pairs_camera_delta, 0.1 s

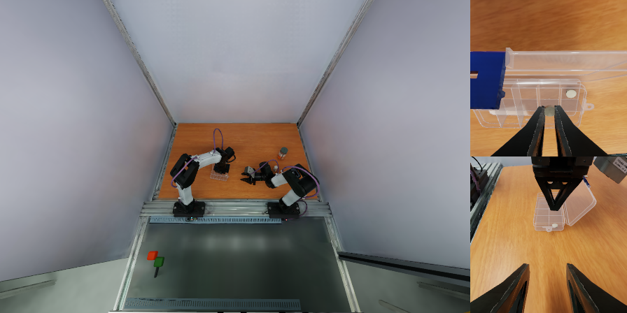R 53 143 967, -90 8 44, 17 -84 51, 36. L -90 117 999, -2 53 85, 98 16 -8, 10. Camera 967, 0 -50 -86

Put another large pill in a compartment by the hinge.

R: position x=+0 y=+0 z=+0 rotation rx=+0.0 ry=+0.1 rz=+0.0 grip=+1 | L: position x=+0 y=-1 z=+0 rotation rx=+0.0 ry=-0.5 rz=+0.1 grip=-4
